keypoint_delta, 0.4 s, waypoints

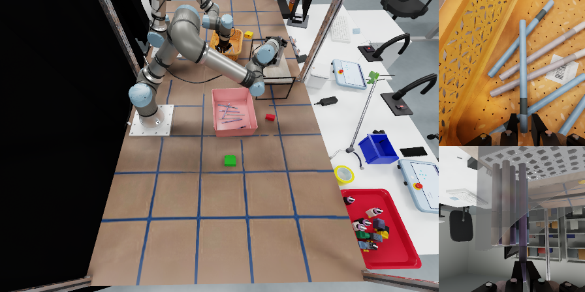R 348 663 1103, 42 26 87, -90 0 44, 7. L 17 948 1390, -9 94 33, 96 0 27, 17. Camera 979, -1 87 49, 100 1 0

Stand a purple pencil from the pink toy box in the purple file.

R500503500494500503506500497 L500502501504500502496500499
